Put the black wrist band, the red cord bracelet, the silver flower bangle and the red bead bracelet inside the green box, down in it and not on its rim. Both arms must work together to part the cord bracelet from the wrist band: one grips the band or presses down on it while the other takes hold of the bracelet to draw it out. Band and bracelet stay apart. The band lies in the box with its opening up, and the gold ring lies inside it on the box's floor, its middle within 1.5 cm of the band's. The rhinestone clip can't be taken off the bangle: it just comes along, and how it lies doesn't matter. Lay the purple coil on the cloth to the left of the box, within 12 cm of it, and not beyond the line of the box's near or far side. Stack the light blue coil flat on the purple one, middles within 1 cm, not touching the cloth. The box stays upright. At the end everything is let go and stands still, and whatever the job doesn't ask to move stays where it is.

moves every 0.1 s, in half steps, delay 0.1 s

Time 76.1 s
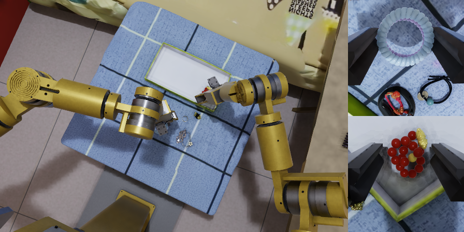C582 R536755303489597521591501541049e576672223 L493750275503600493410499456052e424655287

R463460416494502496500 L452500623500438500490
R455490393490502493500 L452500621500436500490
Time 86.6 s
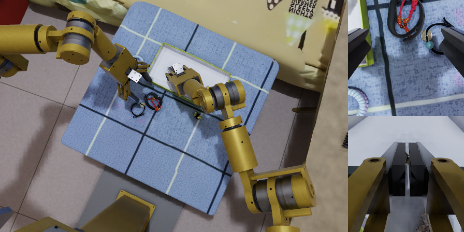C582 R504758327477585548591501542004e560679222 L480745303528594479444499417069e387665313

R500502498500500500509 L498498502500512498500
hold
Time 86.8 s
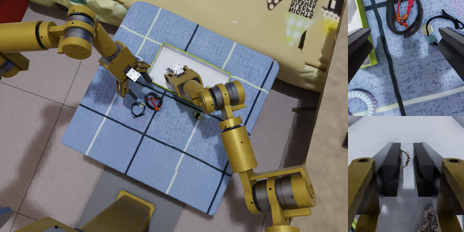C582 R504759327477585548591501542013e560679222 L479745304527594478437500422065e388665313

hold
hold
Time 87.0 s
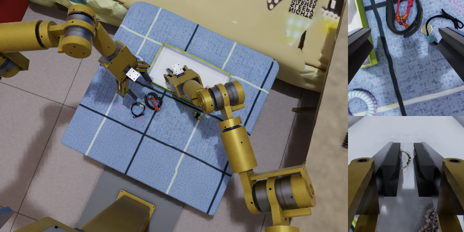C582 R504759327477585548591501542013e560679222 L479745304527593477437500422065e388665313

hold
R500484500 L507506490
R500466500 L511514481
R495442480496512506500 L520536473
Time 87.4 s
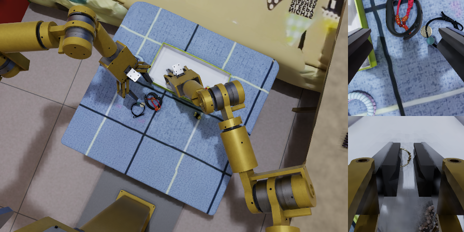C582 R504757326477585547591501542013e560679222 L480746303528593477438499422065e388665313

R491426457491526513500 L528556472
R483450423487544521508 L521548477
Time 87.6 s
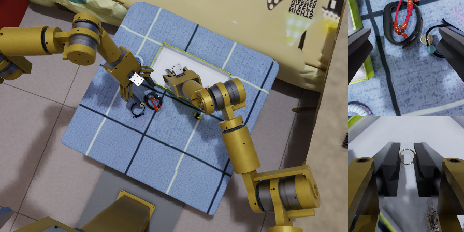C582 R503751323477586546594506535013e562678223 L483750300528593477438500422065e390667312

R483486393480562529508 L515534487
R475502378478562531510 L506518494
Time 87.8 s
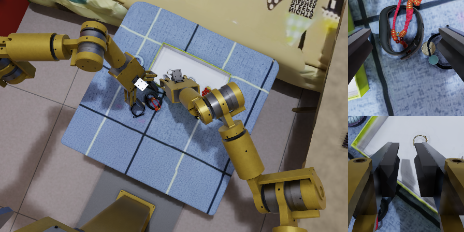C582 R501746313478587545598518513018e566680222 L485754298528593477438499422065e392670310

R476502376476562531506 L500506496
R470520404480550525506
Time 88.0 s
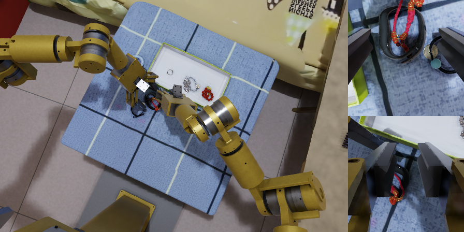C582 R499746300479588542595529486023e568685219 L485756298528593477438499422065e393670310

R464538434487538519500
R468542466493518510500
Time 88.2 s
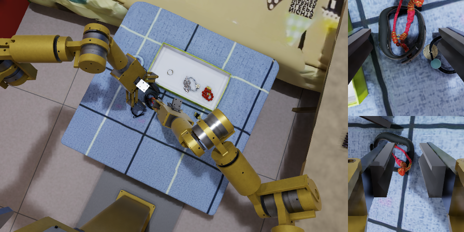C582 R496749291479589541587536467026e567690217 L485756298528593477438499422065e393670310

R476538495
R490522499
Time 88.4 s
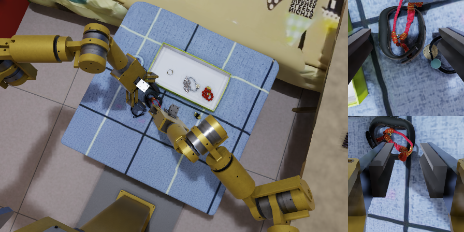C582 R493753289479589540585537462026e565694216 L485756298528593477438499422065e393670310

R496506498
hold
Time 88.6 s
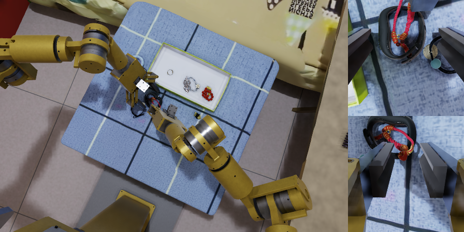C582 R493754289479589540585537462026e565694215 L485756298528593477438499422065e393670310

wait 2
R498506502 L504506500
R496510506 L508514498
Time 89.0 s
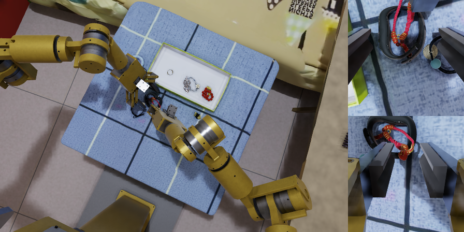C582 R492755289479589540585537462026e564694215 L486756298528593477438499422065e393671310

R494512504 L508518498
R496510504 L508518498
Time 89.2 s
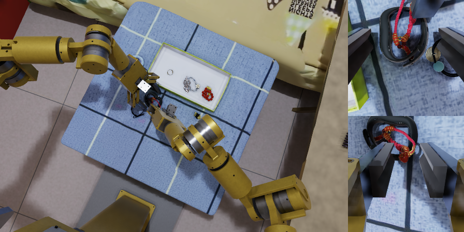C582 R492756290479589540585537462026e564695215 L486758298528593477438499422065e394671309

R498508502 L504514498
R498508500 L500512498
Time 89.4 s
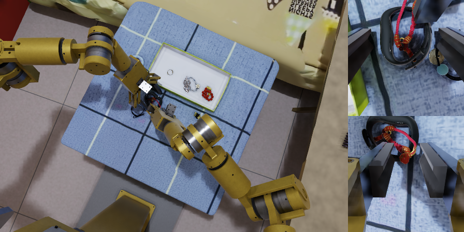C582 R492757290479589540585537462026e563695215 L487759298528593477438499422065e395672308

R500506500498500500474 L500508500500502500467
R500502500498500500474 L500504500500500500467
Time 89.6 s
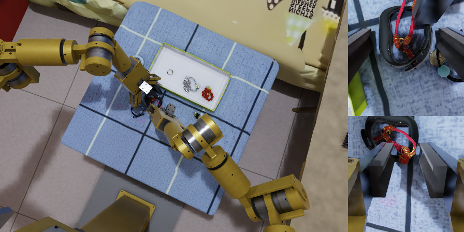C582 R492758290479589540585537462021e563695215 L487761298528593477437499422060e395673308

R500500500500500500485 L500500500500500500477
R498500500500500500488 L500500500500500500483
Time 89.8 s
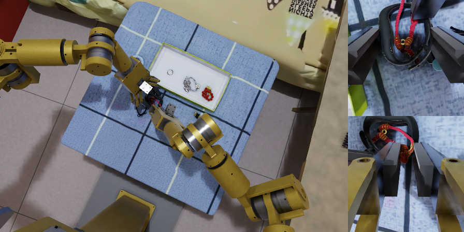C582 R492758290479589539585537462013e563695215 L487761298528593477437499422049e395673308

R500500500500500500488 L500500500500500500483
R500498500500500500488 L500500500500500500483
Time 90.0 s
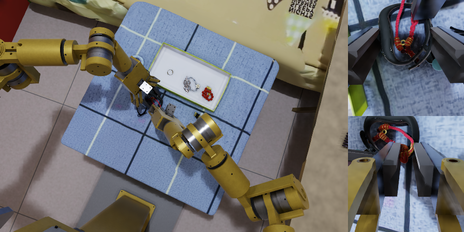C582 R492758290479589539585537462013e563695215 L487761298528593477437499422049e395673308

R500494500498500498490 L500494500507500508490
R498488500496500494490 L498488500513500517490
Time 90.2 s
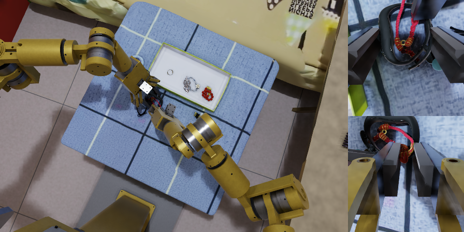C582 R492758290479590539585536462012e562695215 L487761298526594478438499422049e396672308

R498484500495500492490 L502482500517502521490
R494482500495500492492 L506482498519502523490
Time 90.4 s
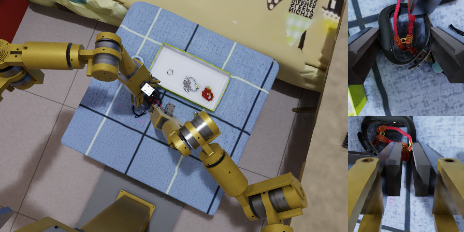C582 R492757290481591537586534461009e560692216 L486760298519597483438498422049e402669305

R498480496496506494492 L510484497519502521490
R502480492496512496493 L508488495517502519490
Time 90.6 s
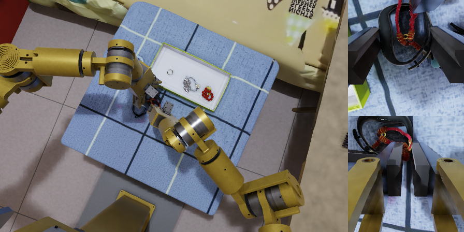C582 R492755290485592535586530459008e557690218 L486759298510599489437498422049e410665300

R505482486496514496494 L506492494509500511490
R507482482498516498494 L508494495506500506490
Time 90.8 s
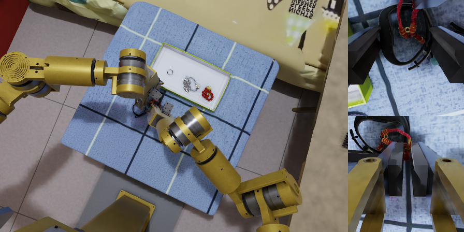C582 R493754288488593534585528454007e556688218 L487758298504600494437498422049e416662295

R511482481500516500494 L502498500502500502490
R515484481500514500494 L504498498498500496490
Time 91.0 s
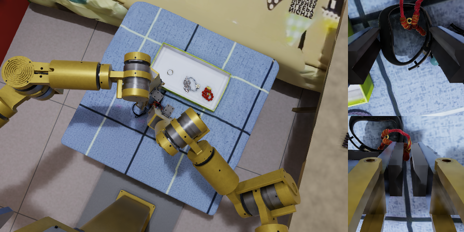C582 R494752286491594534581527448007e555687219 L487758298502600496438498422049e418662293

R515482485502506502494 L500500500494500494490
R513478489504500504494 L498502502493500490490
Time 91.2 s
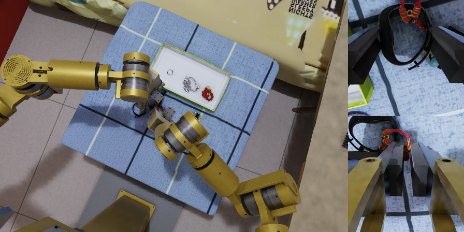C582 R495750284492593535579527445006e555687219 L487757297504600495437498422049e417662294

R512488495 L498502504494500494490
R506498500e512494503 L496502504
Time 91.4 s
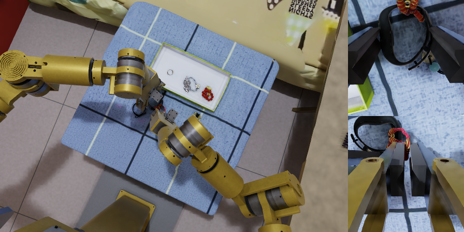C582 R496747284491593536579529446005e558688219 L488757297507599492437499422049e414663297

hold
hold
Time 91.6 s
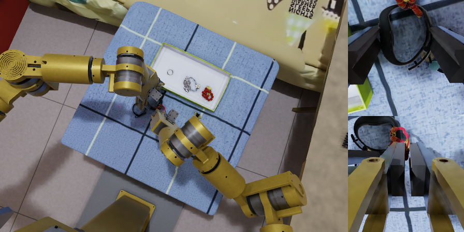C582 R496747283490593537579530446004e559688219 L488757297507599491437498422049e414663297

hold
hold
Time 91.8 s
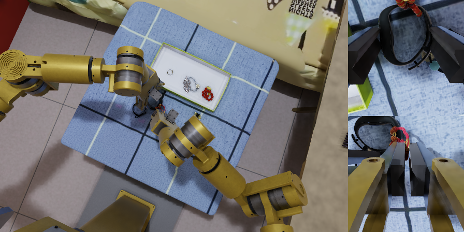C582 R496747283490593537579530446004e559687219 L488757297507599491437498422049e414663297

R502490496500500500506 L500500500500500498506
R504476494
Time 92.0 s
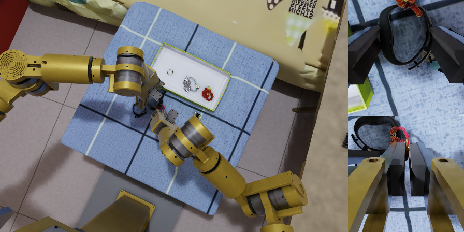C582 R496747283490593536579529446004e559687219 L488757297508599491437498422049e414663297

R513464491
R519456487
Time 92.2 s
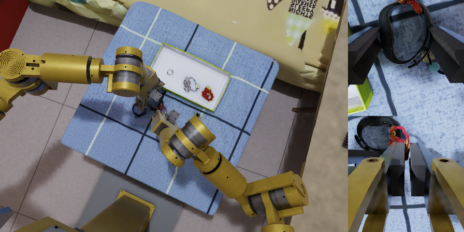C582 R498745282491593536579529446004e559686219 L488757297508599492437499422049e413663298

R530460494502500502500 L500484500
R542468501504500504500 L502470500
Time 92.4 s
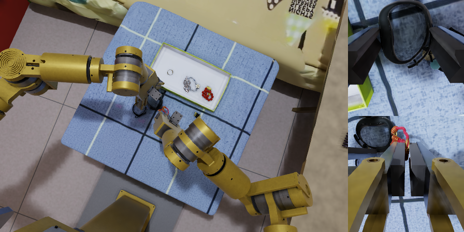C582 R500740280491593536579529446004e562685220 L487757298508599492437499422049e413663298

R558486532503498512500 L511450517500488496500
R568498560503494520500 L516436533498474492500
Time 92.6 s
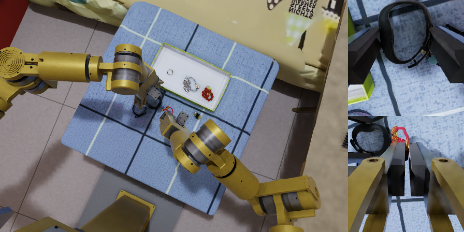C582 R504737282487592537579532448004e567685220 L487754298508599492439499421049e413661298

R582506569503498522500 L526458560495452482500
R584508571503498522500 L537484582494432474500
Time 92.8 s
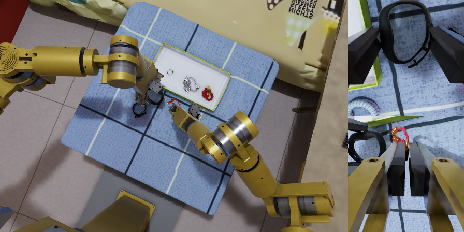C582 R510736288478590538578540451004e576686218 L490748302514599492450500413049e410659301

R586510569503498522500 L533500586492430473500
R582508569501498524500 L529506582492432473500
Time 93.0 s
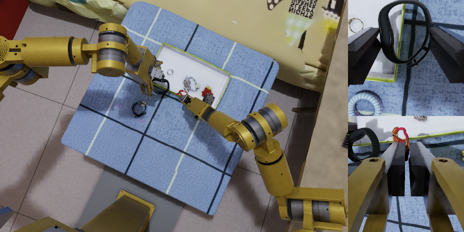C582 R518736296470587539575547454004e584688215 L494746311525597495475501403049e404660305

R582508571501498522500 L524532564495458484500
R578506571503498522500 L523554548498486494500
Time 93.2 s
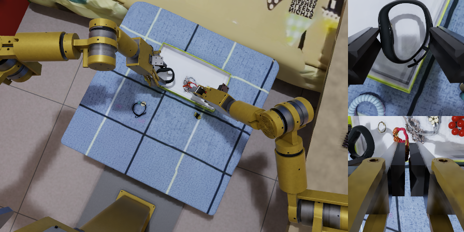C582 R526737304461584539572554456004e589688213 L498747320534594499498500400049e400663308

R568520562501498522500 L520548525
R563534556501500522500 L515536509e529522478
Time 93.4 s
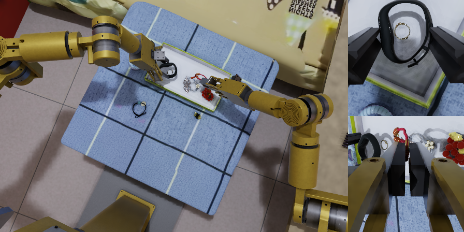C582 R534738311454580539568560458003e591688213 L500753325536593501502500400049e401666306

R536554532499502512500 L508520500
R513572511 L502508496
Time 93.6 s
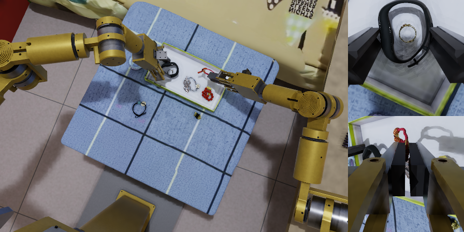C582 R540742316449576540564564459003e592687213 L501756326536593501502500400049e403668305

R498556500
R496538496
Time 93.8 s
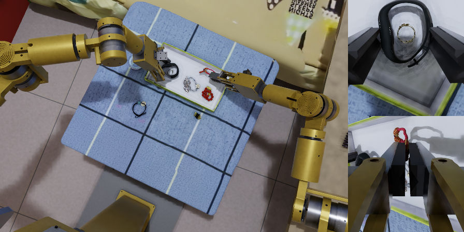C582 R541749317449576540564565458003e591688213 L501757326536593500502500400049e403668304

R498522498
R500516500
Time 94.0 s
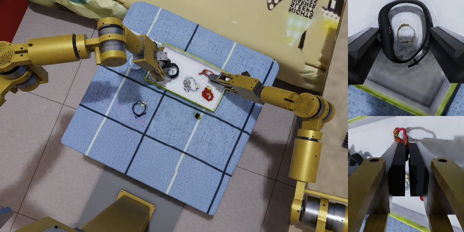C582 R541752317449576540564565458003e590690213 L501757326536593500502500400049e403668304

R500508500500500500519
R498502500500500500519
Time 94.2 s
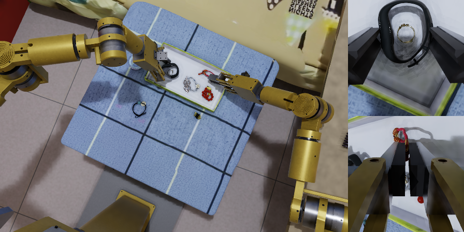C582 R541753317449576540563565458006e590690213 L501757326536593500502499400049e403668304

R500500500500500500514
hold
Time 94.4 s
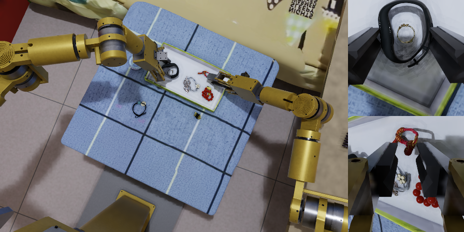C582 R541753317449576540563565458020e590690213 L501757325536593500502499400049e403668304

hold
hold
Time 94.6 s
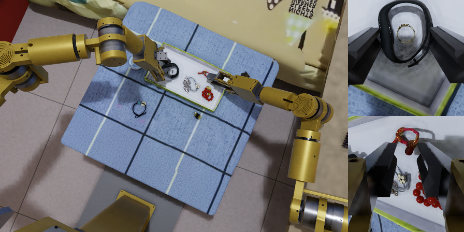C582 R541753317449576540563565458021e590690212 L501757325536593500502499400049e403669304

R506496494 L504502502
R515492489 L508506504
R521488487 L508510504
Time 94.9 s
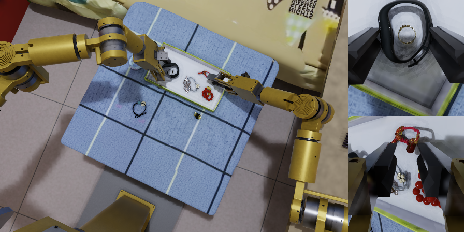C582 R541753316449576539563565458021e590691212 L502757326536593500502500400049e404669304

R521484485 L506510502
R525458480 L502510500
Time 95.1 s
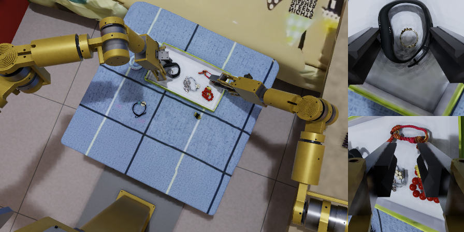C582 R543751315448576539563565458021e593691211 L503758326536593500502500400049e405669303

R528432476 L500510500
R529434454 L500506500500500502515
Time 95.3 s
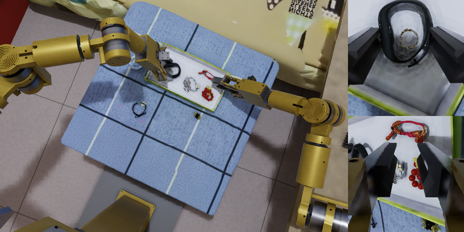C582 R545747312448576539563565457021e596691209 L503759326536593500502499400049e405669303

R528442432 L500502500500500502515
R524470441 L502500500500500500512
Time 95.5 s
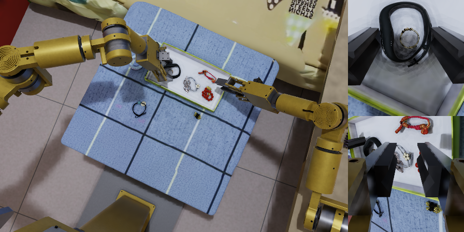C582 R547738306448576539563565457021e601690207 L503759326536593500502499400056e406669302

R518488463
R509494483
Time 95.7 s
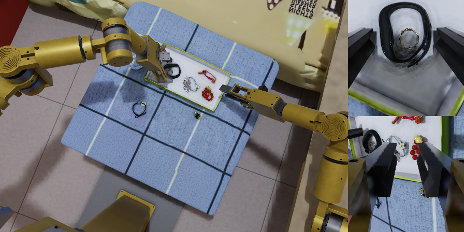C582 R549735301448576539563565458021e605692203 L503759326536593500502499400062e406669302

R504500494
hold
